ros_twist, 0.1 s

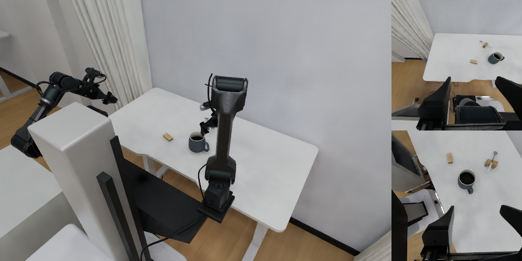R 281 -119 224, 13 40 -90, 91 -41 -5, 100. L 80 314 360, 73 2 -68, 2 -100 -1, 100. Camera -494 -531 943, 65 42 -64, 54 -84 0

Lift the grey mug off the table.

right_twist: {linear: {x: 0.105, y: 0.140, z: -0.132}, angular: {x: 0.10, y: -0.04, z: 0.72}}
right_gripper: {position: 0.100}
left_twist: {linear: {x: 0.000, y: 0.000, z: 0.000}, angular: {x: 0.00, y: 0.00, z: 0.00}}
left_gripper: {position: 0.100}
